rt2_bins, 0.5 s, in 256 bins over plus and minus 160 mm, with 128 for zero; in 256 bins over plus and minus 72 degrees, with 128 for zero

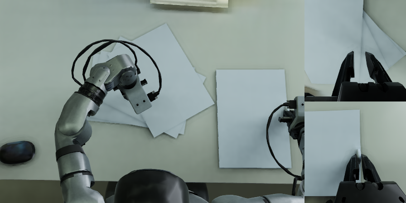R 261 -389 22, 57 2 -82, 2 -100 -1, 9. L 301 67 49, -19 -11 -98, -51 86 0, 26. Camera 109 11 992, 18 0 -98, 2 -100 0

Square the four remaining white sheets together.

0 128 128 128 128 128 128 255 128 128 121 128 128 128 176
